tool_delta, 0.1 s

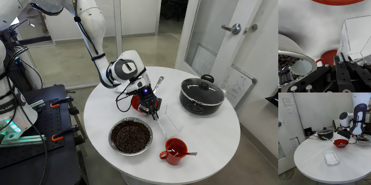R 97 566 484, 40 75 -52, 90 -24 36, 3. Camera 658, 2 64 77, 100 -3 0

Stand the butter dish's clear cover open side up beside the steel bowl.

R521507517499501497498
